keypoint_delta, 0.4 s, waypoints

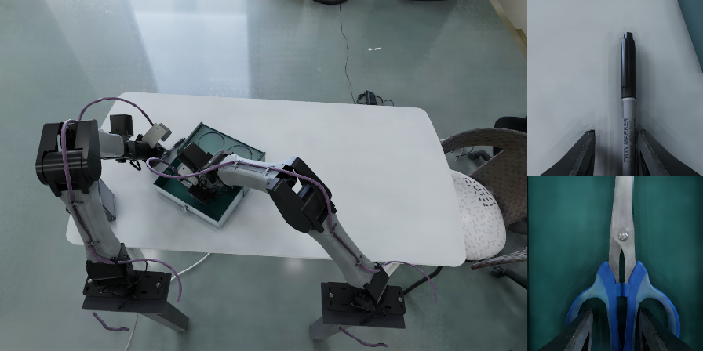R -171 897 470, -33 92 19, 50 0 86, 31. L -314 904 629, 41 75 51, 77 1 -63, 28. Camera 918, 2 86 51, 100 -2 0

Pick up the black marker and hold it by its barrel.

R502497499516499526485500473 L500499500478501516522502479
